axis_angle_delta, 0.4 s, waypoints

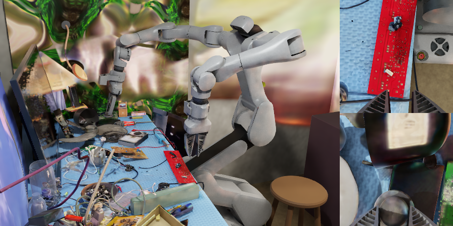R 595 -394 87, 26 1 -96, 3 -100 0, 34. L 395 339 131, 1 -17 -98, -100 -4 0, 27. Camera 965 1626 817, -32 -88 -34, -94 34 0

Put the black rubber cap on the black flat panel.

right position: -0.2 -2.4 -2.0; rotation: 0.08 0.24 -0.97 1.6; gripper: 0.0
left position: 0.0 0.0 0.1; rotation: -0.57 0.50 -0.65 0.4; gripper: 2.8
